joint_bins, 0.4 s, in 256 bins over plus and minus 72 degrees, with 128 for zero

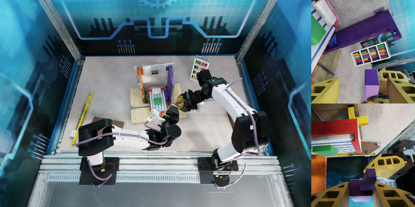R joints 14 89 67 -57 -51 108, 256 -102 177, -8 79 -61, -100 -6 5, 21. L joints -77 102 51 28 -67 -88, 238 -62 178, 97 -16 -15, 7 -40 91, 50. Camera -152 -7 942, 48 2 -88, 0 -100 -2

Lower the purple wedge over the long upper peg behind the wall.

128 128 128 128 128 128 0 128 128 127 129 128 129 137
